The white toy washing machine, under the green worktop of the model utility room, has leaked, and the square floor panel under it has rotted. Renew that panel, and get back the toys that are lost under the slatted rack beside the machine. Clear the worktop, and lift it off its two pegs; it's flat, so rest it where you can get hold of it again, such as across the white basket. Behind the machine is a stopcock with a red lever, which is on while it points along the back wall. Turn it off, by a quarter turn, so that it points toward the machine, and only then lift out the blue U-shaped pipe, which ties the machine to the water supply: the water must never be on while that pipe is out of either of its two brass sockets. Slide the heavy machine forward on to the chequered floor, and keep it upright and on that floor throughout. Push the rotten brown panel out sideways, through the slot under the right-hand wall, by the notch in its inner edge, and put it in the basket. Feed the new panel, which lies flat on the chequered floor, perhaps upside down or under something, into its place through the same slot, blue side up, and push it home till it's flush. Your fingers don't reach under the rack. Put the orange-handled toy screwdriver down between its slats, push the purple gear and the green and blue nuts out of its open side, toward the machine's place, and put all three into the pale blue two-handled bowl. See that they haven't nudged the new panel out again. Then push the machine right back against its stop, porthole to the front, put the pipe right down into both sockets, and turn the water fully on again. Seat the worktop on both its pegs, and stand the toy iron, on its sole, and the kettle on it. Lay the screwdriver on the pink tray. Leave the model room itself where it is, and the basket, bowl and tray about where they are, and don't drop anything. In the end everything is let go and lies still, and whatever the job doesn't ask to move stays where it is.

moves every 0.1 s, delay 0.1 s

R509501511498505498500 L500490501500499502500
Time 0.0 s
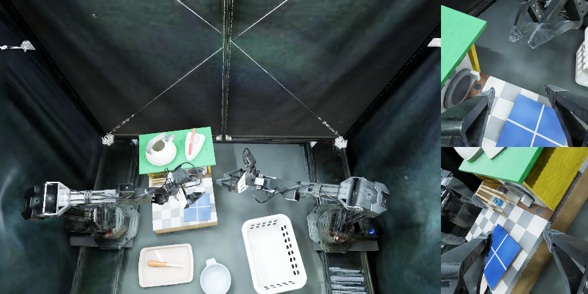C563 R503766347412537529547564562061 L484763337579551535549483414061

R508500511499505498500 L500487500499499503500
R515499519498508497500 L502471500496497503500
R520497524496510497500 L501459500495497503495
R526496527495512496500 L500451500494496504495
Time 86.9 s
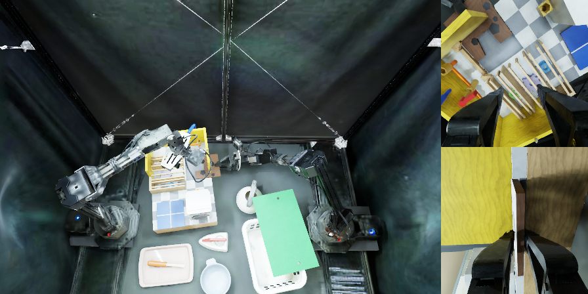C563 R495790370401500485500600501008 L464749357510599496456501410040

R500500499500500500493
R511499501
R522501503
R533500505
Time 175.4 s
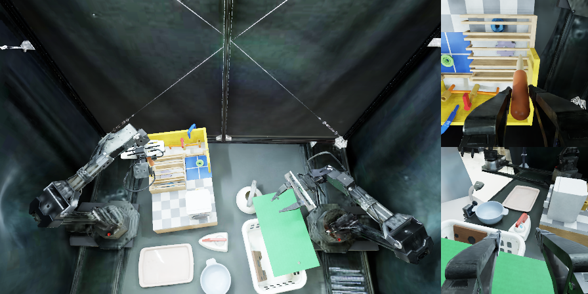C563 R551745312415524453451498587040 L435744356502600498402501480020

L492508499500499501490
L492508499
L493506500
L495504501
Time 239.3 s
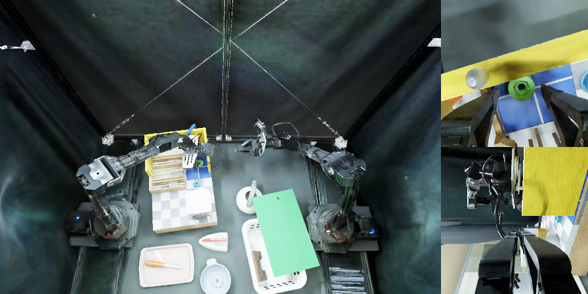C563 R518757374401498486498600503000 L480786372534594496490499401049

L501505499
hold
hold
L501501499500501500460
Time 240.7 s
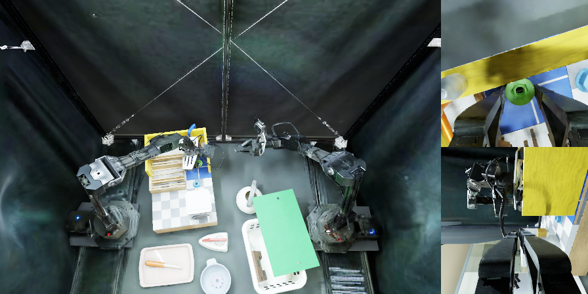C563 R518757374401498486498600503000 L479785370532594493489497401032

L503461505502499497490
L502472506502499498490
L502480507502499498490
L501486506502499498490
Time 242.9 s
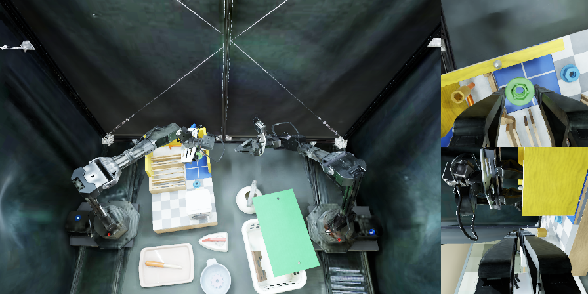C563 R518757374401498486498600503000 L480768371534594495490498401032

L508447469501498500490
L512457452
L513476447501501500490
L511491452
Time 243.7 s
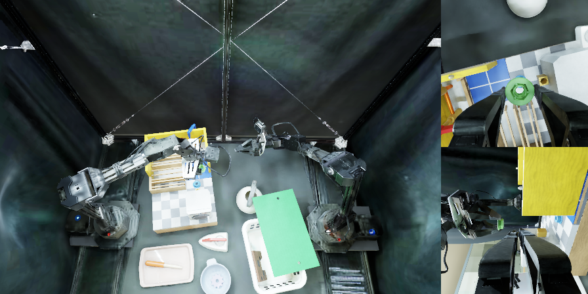C563 R518757374401498486498600503000 L485748348536593498495499400032

L507509458
L506509466500501501490
L505509468
L505510465
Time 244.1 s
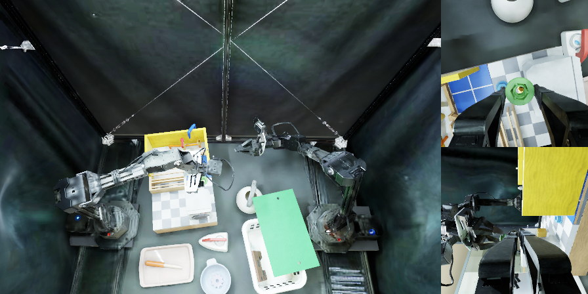C563 R518757374401498486498600503000 L488749336536593498496499400032

L507510458500500502490
L505509467
L505509468
L505510467501500501490
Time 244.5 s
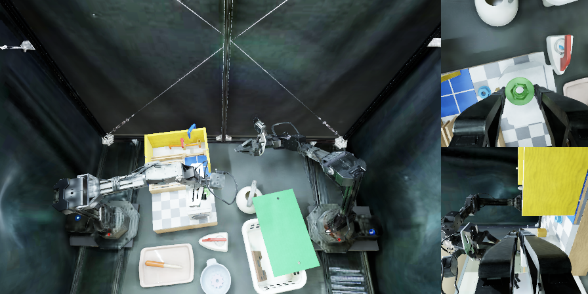C563 R518757374401498486498600503000 L490750324536593498497499400032

L507510459
L505508467
L505509469501501502490
L505511467
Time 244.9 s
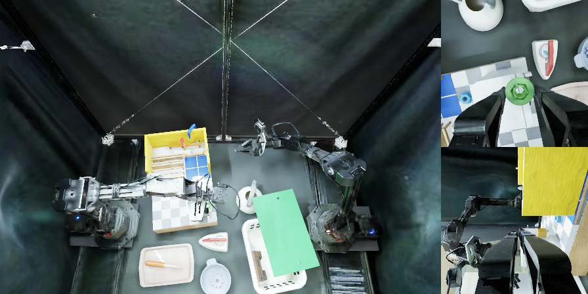C563 R518757374401498486498600503000 L492750313536593498498499400032

L508512460501499502490
L507511468
L508509469
L510509467
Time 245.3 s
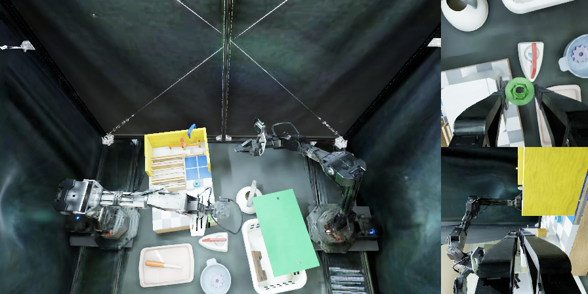C563 R518757374401498486498600503000 L493752301535594498500498400032

L511510459
L508508468
L507509469501501501490
L509509467
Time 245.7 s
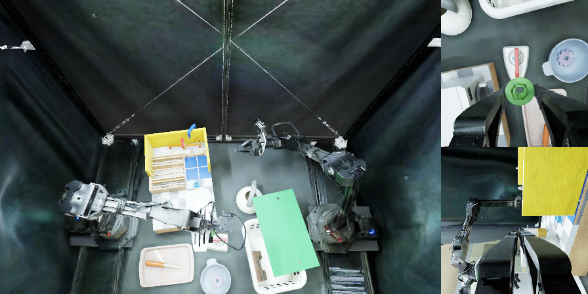C563 R518757374401498486498600503000 L496753290535594498500498400032

L510509459502500501490
L507508468
L507509469502500501490
L509509467
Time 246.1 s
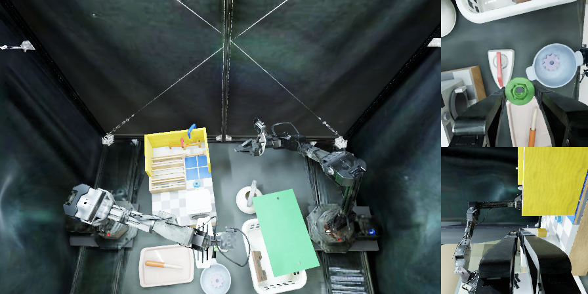C563 R518757374401498486498600503000 L498754278535594499502498400032

L510509460
L506509468
L506512469501501500490
L507518468
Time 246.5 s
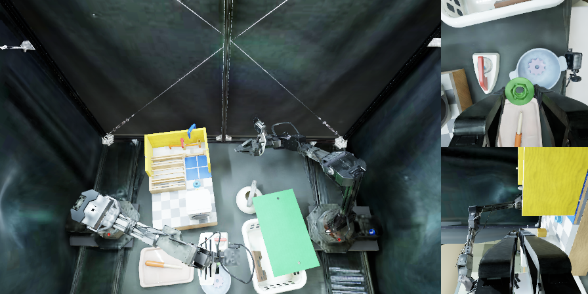C563 R518757374401498486498600503000 L501756267535594499503498400032

L509521464502499500490
L506516471
L504524479
L504533485501500500490
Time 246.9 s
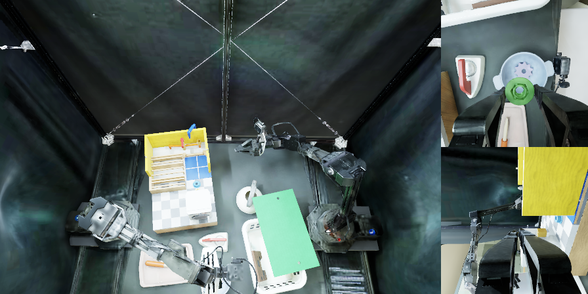C563 R518757374401498486498600503000 L503760257535594500505498400032

L504543486
L500535489
L498537494503501501490
L497542498
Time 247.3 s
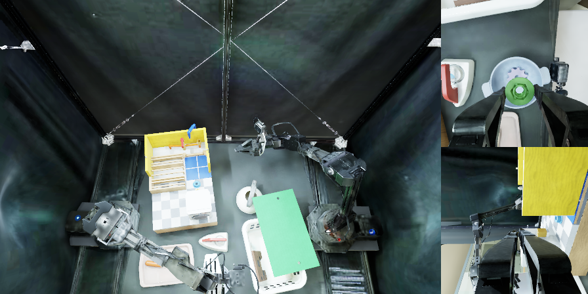C563 R518757374401498486498600503000 L505770252536593500506497400032

L496551500502500502490
L496538499
L495539499
L496543500502500501490
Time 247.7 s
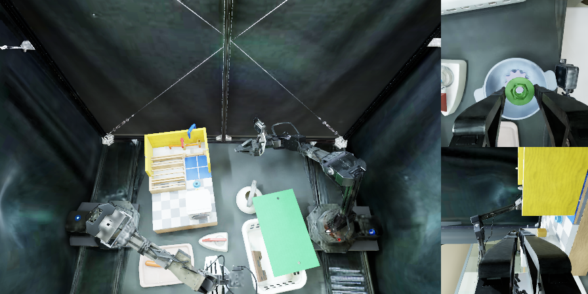C563 R518757374401498486498600503000 L505781252536593500508497400032

L495546500
L496546501503501501490
L495548499502502502490
L494537500502502502490
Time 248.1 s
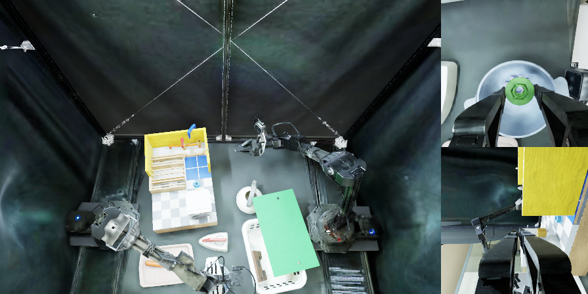C563 R518757374401498486498600503000 L506794252536593501509497400032

L495531500
L495528501
L494523500502502501490
L493516501503502502490
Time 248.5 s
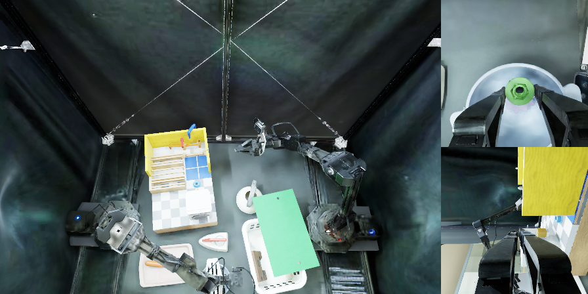C563 R518757374401498486498600503000 L506802252536593501509497400032

L494510501502501502490
L494509501
L495508500
L494509500
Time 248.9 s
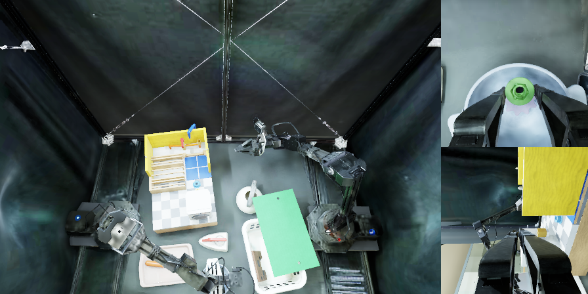C563 R518757374401498486498600503000 L506804252536593501509498400032

L495506500502502501514
L497504501501501500512
L498503500500501500510
hold
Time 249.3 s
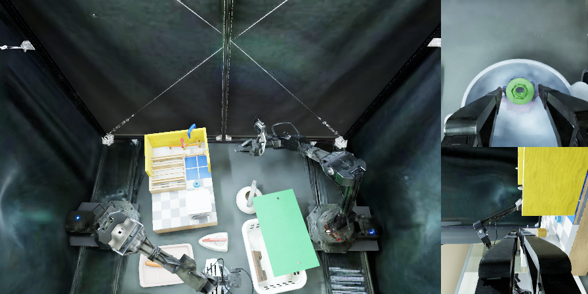C563 R518757374401498486498600503000 L504806252535594502508499400043

hold
hold
L500489500
L500479500
L502462500
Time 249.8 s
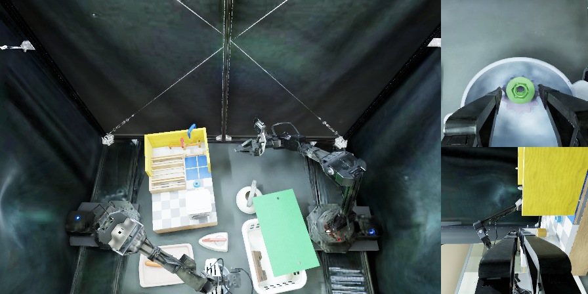C563 R518757374401498486498600503000 L504806252533594502507500400043

L505447498
L507445497499500497500
L506451498499500497500
L505466498499500497500
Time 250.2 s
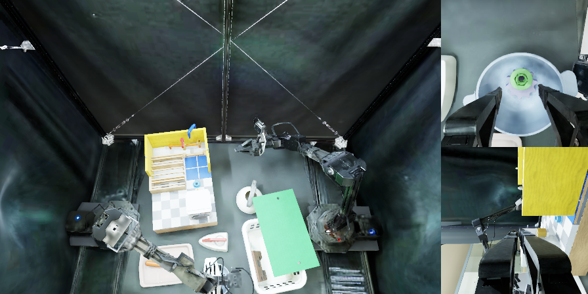C563 R518757374401498486498600503000 L503795253532595503508501400043

L504477497498500497500
L504484497498500497500
L504485497498500497500
L504486497
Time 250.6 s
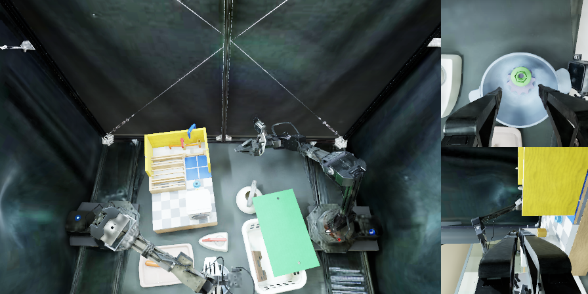C563 R518757374401498486498600503000 L503791253532595503508501400043

L504486497499500497500
L504489498
L502493498
L502496499
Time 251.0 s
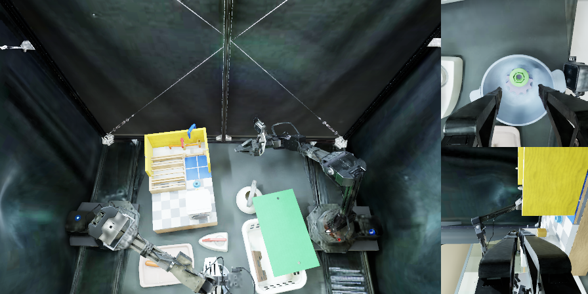C563 R518757374401498486498600503000 L504788252534594503508500400043

hold
hold
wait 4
L500485501499495501500
L500471501499490501500
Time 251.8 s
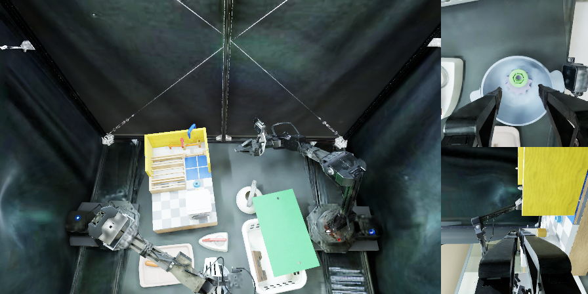C563 R518757374401498486498600503000 L504787252535594503508500400043

L497459508498484501500
L495453515498481501500
L492458530498479501500
L490466541498478501500
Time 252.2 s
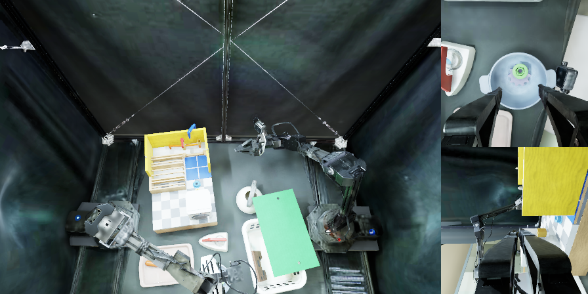C563 R518757374401498486498600503000 L503773255532594507527498404043

L490477547498479501500
L489487547499482502500
L487494545500484503500
L489500531500490503500
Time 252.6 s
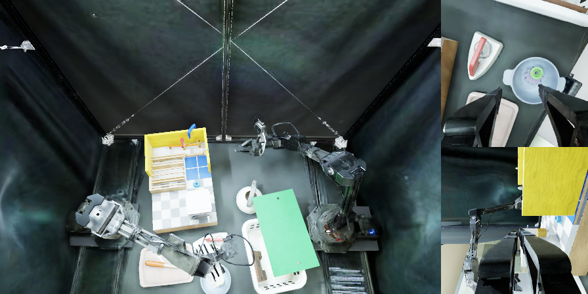C563 R518757374401498486498600503000 L500763269531595511548495413043

L489500530500490503500
L488500534500488504500
L486498540499486504500
L490501531499489503500
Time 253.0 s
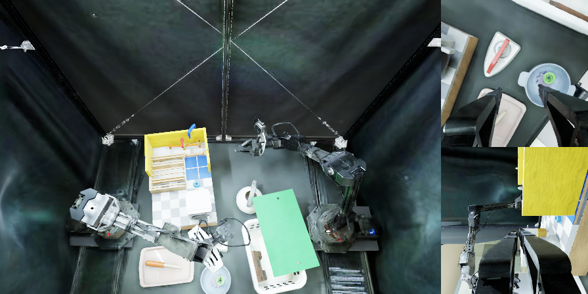C563 R518757374401498486498600503000 L497760279528595514559494420043

L490501531500489503500
L488500533499488504500
L486498540499486504500
L490501531500489503500
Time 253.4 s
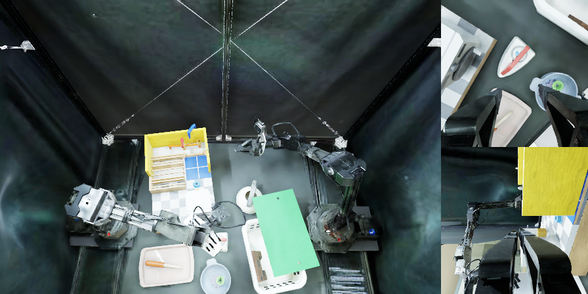C563 R518757374401498486498600503000 L494756290525595516570494428043

L489502531500489503500
L487501531499488504500
L486499540499485504500
L489502531499489504500
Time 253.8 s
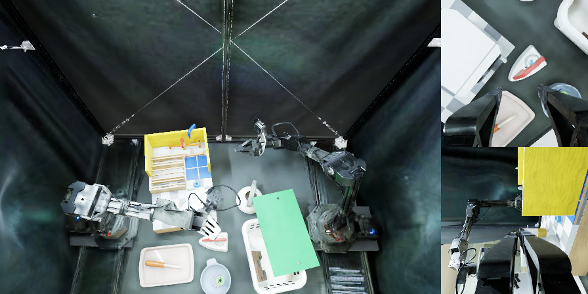C563 R518757374401498486498600503000 L491753301522596518579493439043

L489503529499489504500
L488501531499488504500
L487498539498486504500
L491501529499489503500
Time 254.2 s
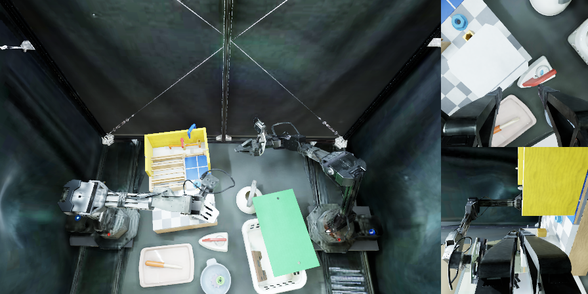C563 R518757374401498486498600503000 L488751312518596520587494450043

L492499529499489502500
L491497530498488502500
L490494539498485502500
L493498529499489502500
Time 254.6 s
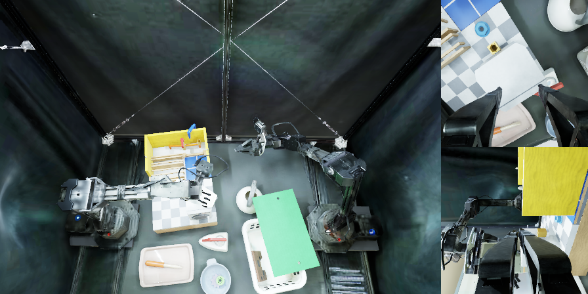C563 R518757374401498486498600503000 L484749323514597521593495463043

L493501528499488502500
L491504531498486503500
L491505533498486503500
L491513534498483503500
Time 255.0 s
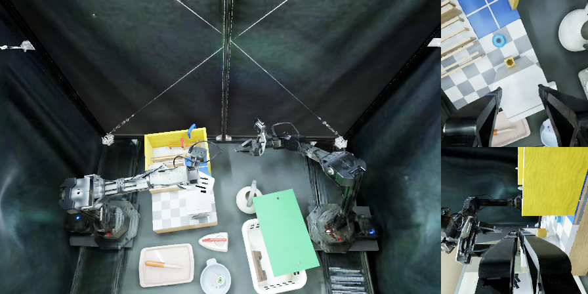C563 R518757374401498486498600503000 L481746334511597521597494477043

L492521532497481504500
L493535528496479505500
L494544525496478505500
L495539515497485505500
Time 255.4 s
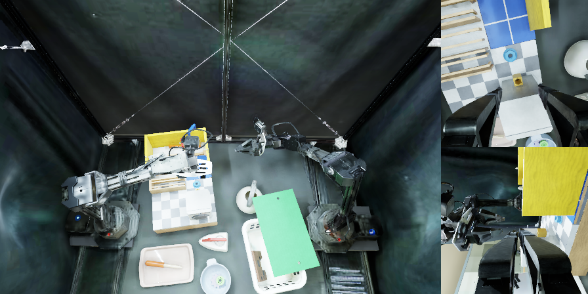C563 R518757374401498486498600503000 L479750344506598521600494501043

L496541506497488505500
L496543502497489505500
L497545502497489505500
L496540502497491505500
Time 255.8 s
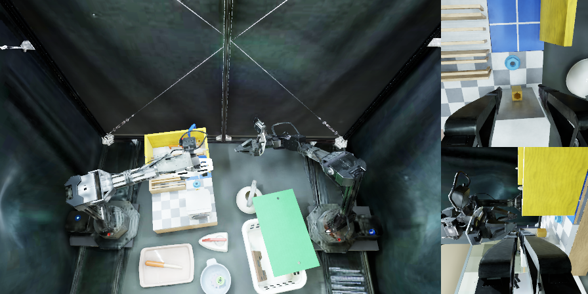C563 R518757374401498486498600503000 L479759347502598520598495517043

L496530502498494505500
L495528501498495505500
L495527500498495504500
L495527500498495504500
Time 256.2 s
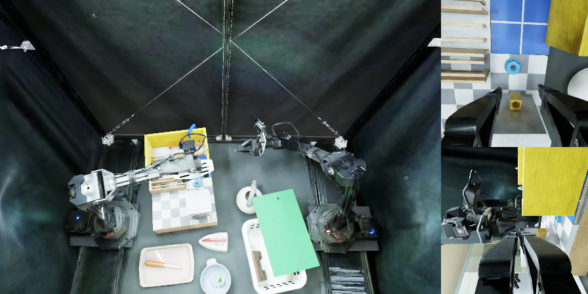C563 R518757374401498486498600503000 L479765347500598519597495523043

L495525501498495505500
L495524501498496505500
L495524500498496505500
L495524500498496505500
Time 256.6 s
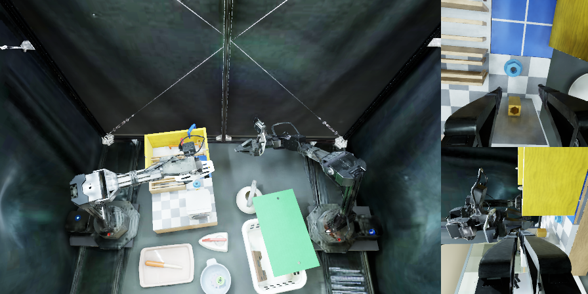C563 R518757374401498486498600503000 L479769347499598518596496528043

L494523500498497505500
L494520500498498504500
L494517501498498504500
L494515500498499504500
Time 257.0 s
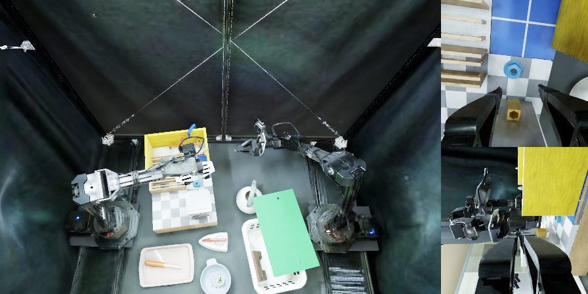C563 R518757374401498486498600503000 L479772347498598518595496530043

L494515500498498505500
L495514500498499505500
L494514500498499504500
L495511500499499503500
L497507500
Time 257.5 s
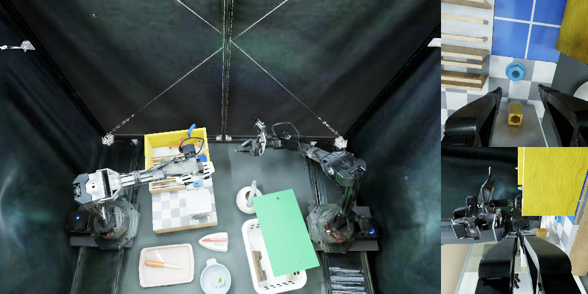C563 R518757374401498486498600503000 L478774348496598517595499531043

L499504500
hold
hold
hold
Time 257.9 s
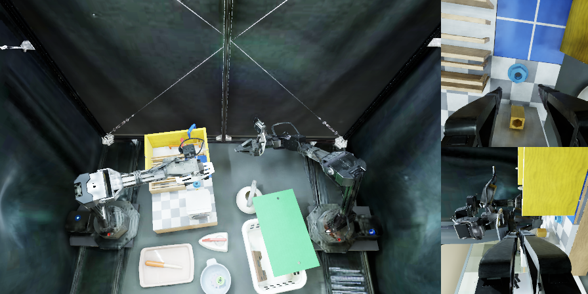C563 R518757374401498486498600503000 L478775348495599516595500532043

hold
L500509500
L499519499
L499523499
L501523500
L501515500
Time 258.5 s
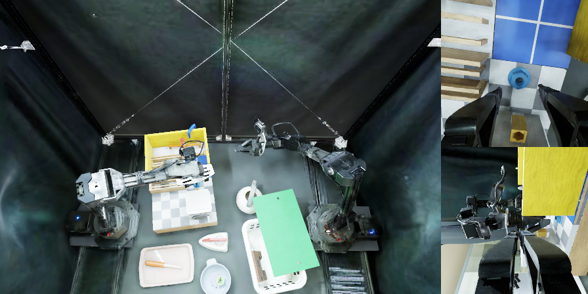C563 R518757374401498486498600503000 L477782347494598516595500532043

L500507501
hold
hold
hold
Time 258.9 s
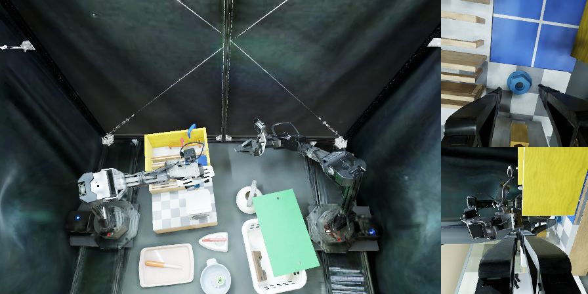C563 R518757374401498486498600503000 L477784347494598516595500532043

hold
L501507499
L500514500
L500512499
L500505499
hold
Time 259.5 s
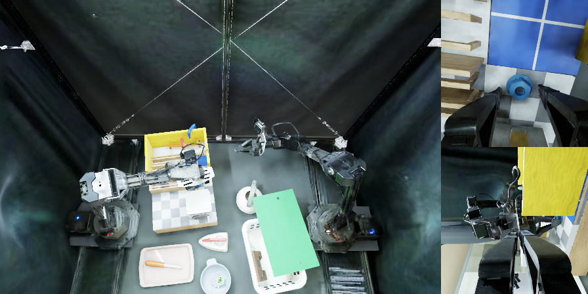C563 R518757374401498486498600503000 L478788348495598517595500532043

hold
L501500500500500500460
L500501500500500500460
L500499500500500500471
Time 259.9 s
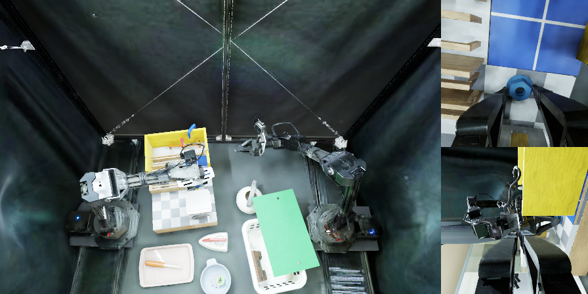C563 R518757374401498486498600503000 L478788348494598516595500532027

L500499500500500500475
L500500500500500500475
L501499500500500499475
L500491500
L500482500
L501471500
L504460501
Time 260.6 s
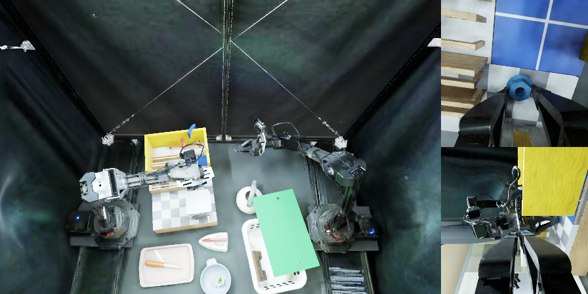C563 R518757374401498486498600503000 L477787347493598516595502533026

L504459501
L505463501
L504475501
L504485501
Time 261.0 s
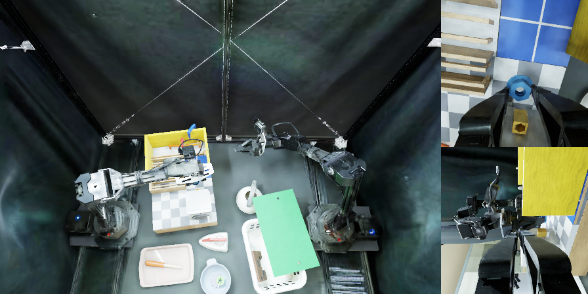C563 R518757374401498486498600503000 L477777347492598516594502533026

L504489501
L504490501
L504491501
L504491501
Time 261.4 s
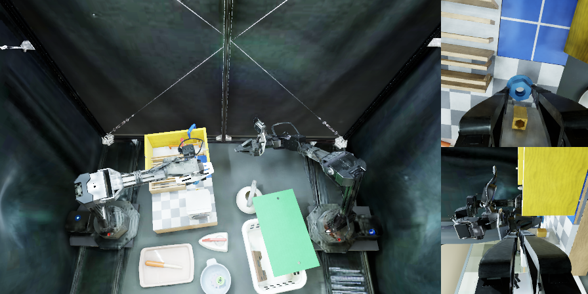C563 R518757374401498486498600503000 L477775347493598516594502533026

L502493501
L501496500
L501498500
hold
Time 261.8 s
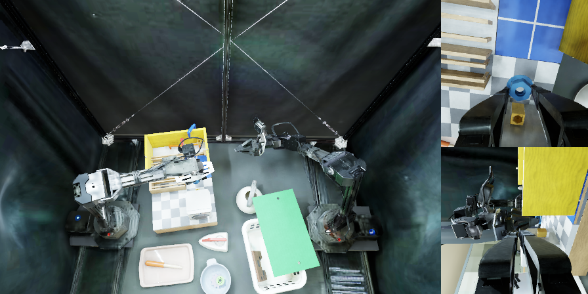C563 R518757374401498486498600503000 L478773347495599516595500532026

hold
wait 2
L500486500500505501490
L500471500500510500490
L500456499500515500490
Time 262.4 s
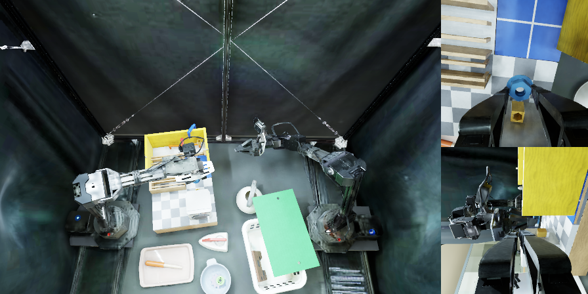C563 R518757374401498486498600503000 L478771348495599516596500528026

L501445499500518500490
L502447493500520500490
L502452488500521500490
L505465478500522500490
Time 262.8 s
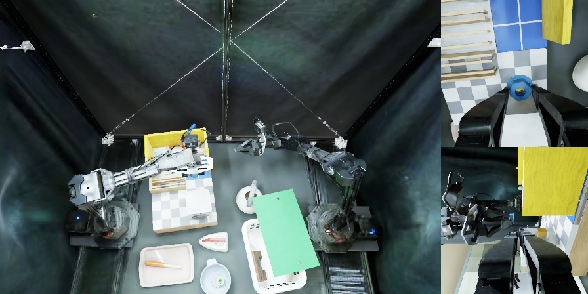C563 R518757374401498486498600503000 L478753347499598517600500506026

L506473470500522500490
L507488463500521500490
L508497459500520500490
L506501467500515500490
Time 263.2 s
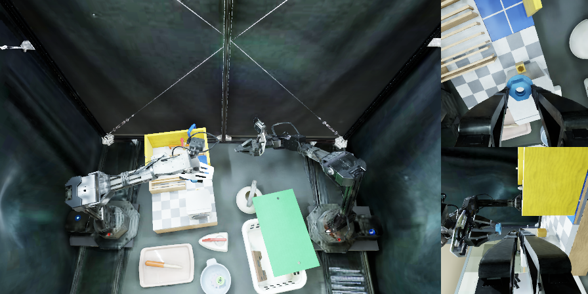C563 R518757374401498486498600503000 L479744337504598517598500479026

L505510468499513501490
L505515466499513501490
L505518461500515501490
L504514471500511501490
